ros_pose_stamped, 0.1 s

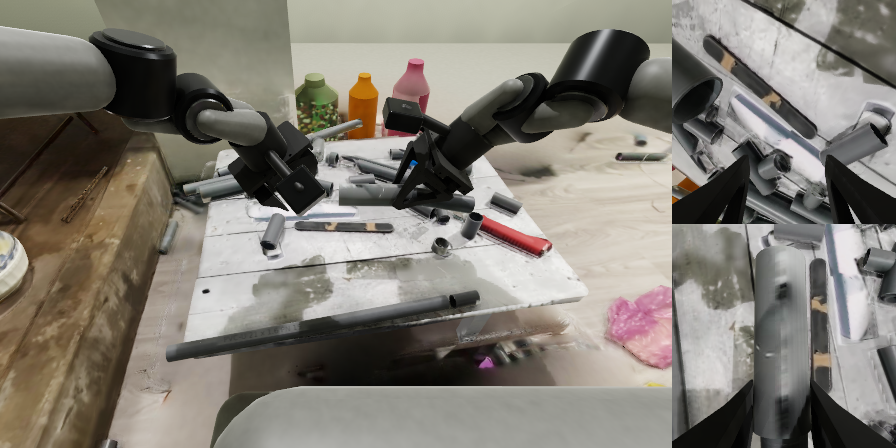R 431 -36 120, 0 61 -79, 100 -2 -1, 32. L 439 116 114, 21 -32 -92, -52 77 -38, 47. Base. Camera 64 58 440, 69 0 -72, 0 -100 0
right_pose: {position: {x: 0.4311, y: -0.0361, z: 0.1202}, orientation: {x: -0.676, y: -0.663, z: -0.226, w: 0.229}}
right_gripper: {position: 0.0324}
left_pose: {position: {x: 0.4387, y: 0.1155, z: 0.1142}, orientation: {x: -0.285, y: 0.938, z: -0.189, w: 0.053}}
left_gripper: {position: 0.0470}
base: {forward: 0.0000, left: 0.0000, turn_left: 0.000}

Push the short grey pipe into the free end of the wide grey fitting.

right_pose: {position: {x: 0.4309, y: -0.0358, z: 0.1203}, orientation: {x: -0.677, y: -0.662, z: -0.226, w: 0.230}}
right_gripper: {position: 0.0000}
left_pose: {position: {x: 0.4450, y: 0.1236, z: 0.1100}, orientation: {x: -0.229, y: 0.959, z: -0.161, w: 0.034}}
left_gripper: {position: 0.0474}
